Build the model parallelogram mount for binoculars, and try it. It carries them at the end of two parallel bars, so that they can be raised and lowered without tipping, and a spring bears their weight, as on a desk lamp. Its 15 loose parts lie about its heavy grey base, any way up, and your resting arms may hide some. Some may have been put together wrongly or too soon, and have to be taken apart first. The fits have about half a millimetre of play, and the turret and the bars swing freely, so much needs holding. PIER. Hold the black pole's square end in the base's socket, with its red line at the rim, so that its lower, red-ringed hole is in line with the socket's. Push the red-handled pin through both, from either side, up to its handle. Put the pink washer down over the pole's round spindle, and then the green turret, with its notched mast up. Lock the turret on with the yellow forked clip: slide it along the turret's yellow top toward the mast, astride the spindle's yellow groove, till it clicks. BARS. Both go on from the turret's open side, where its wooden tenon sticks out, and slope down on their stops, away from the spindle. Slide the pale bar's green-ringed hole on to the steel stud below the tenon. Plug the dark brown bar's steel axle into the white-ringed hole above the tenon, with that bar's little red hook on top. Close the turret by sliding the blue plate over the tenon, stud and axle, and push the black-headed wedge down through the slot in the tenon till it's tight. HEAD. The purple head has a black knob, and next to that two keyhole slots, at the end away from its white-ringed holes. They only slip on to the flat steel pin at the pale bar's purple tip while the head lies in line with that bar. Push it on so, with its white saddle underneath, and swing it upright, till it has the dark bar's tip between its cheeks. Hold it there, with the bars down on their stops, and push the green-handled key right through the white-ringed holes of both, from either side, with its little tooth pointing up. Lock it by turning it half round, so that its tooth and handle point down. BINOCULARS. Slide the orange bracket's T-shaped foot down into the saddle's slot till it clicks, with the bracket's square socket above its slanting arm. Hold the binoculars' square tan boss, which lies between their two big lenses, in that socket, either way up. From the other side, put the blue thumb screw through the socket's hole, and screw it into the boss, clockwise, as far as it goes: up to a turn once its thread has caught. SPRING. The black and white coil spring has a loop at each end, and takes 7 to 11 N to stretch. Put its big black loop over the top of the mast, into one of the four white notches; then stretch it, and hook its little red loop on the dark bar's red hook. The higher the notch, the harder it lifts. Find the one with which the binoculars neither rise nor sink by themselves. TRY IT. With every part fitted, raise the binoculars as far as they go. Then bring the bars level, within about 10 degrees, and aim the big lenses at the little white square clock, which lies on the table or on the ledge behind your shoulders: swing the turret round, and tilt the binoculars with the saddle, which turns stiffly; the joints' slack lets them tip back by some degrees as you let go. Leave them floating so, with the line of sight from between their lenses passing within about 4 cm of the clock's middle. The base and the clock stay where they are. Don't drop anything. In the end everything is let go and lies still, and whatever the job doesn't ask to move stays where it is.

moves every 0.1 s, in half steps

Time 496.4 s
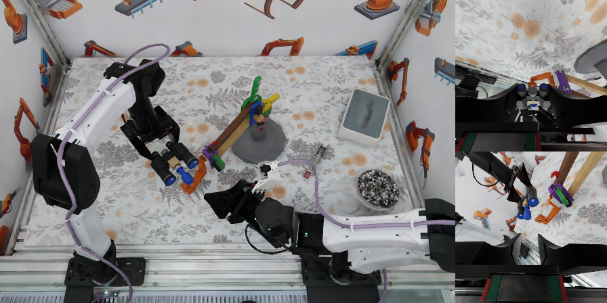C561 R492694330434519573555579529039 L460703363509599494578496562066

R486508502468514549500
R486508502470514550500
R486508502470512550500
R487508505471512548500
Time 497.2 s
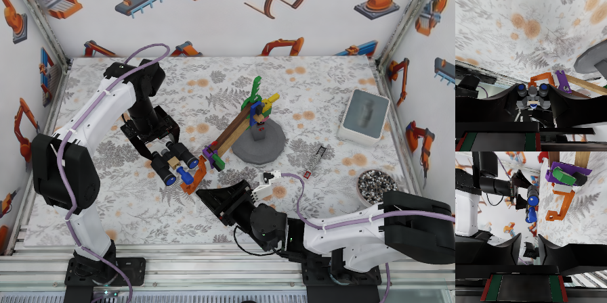C561 R486694331435510575519598503039 L460703363509599494578496562066

R496514512480508532500
R501514508484506523500
R508510506490504515500
R511506505493504510500
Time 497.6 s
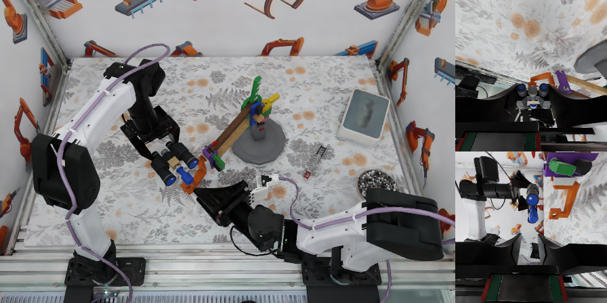C561 R484694332434508575508600497039 L460703363509599494578496562066

R511514505495504504500
R511518505496504499500
R512522504495504497500
R511522505496504495500
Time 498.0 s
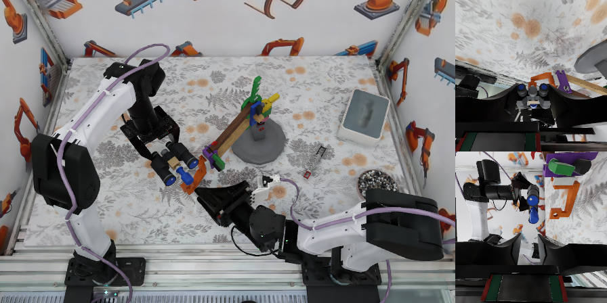C561 R485694332435507575506600496039 L459703363509599494578496562066

R507516505
R505512503
R502510504
R502508501
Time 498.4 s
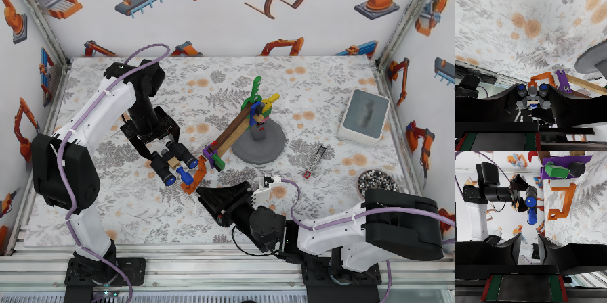C561 R486695332436508576506600495039 L459703363509599494578496562066

R502508501
R500506500
R500506500
R500506500
